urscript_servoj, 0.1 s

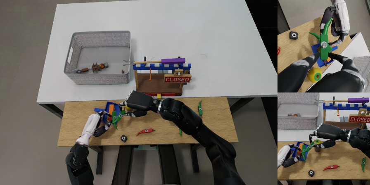R joints -46 -18 37 0 -23 -10 26, 413 73 162, -12 69 -71, 50 66 56, 15, tips 2 94 165, 2 130 184, -10 96 122, -27 101 119, -48 106 117. L joints -7 0 16 -24 38 7 -44, 413 134 95, 33 -81 -49, 93 17 33, 15, tips -4 107 163, -3 144 171, 7 109 114, 24 112 115, 42 111 114. Camera 146 -12 862, 45 2 -89, -4 -100 -4
servoj([-0.8061, -0.3134, 0.6439, 0.0036, -0.4085, -0.1793, 0.4616]) # right
rq_move(214) # right
set_thumb([0.002, 0.094, 0.165]) # right
set_index([0.002, 0.130, 0.184]) # right
set_middle([-0.010, 0.096, 0.122]) # right
set_ring([-0.027, 0.101, 0.119]) # right
set_little([-0.048, 0.106, 0.117]) # right
servoj([-0.1222, 0.0048, 0.2780, -0.4216, 0.6598, 0.1308, -0.7704]) # left
rq_move(214) # left
set_thumb([-0.004, 0.107, 0.163]) # left
set_index([-0.003, 0.144, 0.171]) # left
set_middle([0.007, 0.109, 0.114]) # left
set_ring([0.024, 0.112, 0.115]) # left
set_little([0.042, 0.111, 0.114]) # left

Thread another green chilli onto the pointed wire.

servoj([-0.8109, -0.3139, 0.6696, 0.0205, -0.4146, -0.1847, 0.4335]) # right
rq_move(255) # right
servoj([-0.1264, 0.0069, 0.2757, -0.4191, 0.6554, 0.1274, -0.7732]) # left
rq_move(255) # left
set_thumb([-0.004, 0.106, 0.163]) # left
set_index([-0.003, 0.143, 0.171]) # left
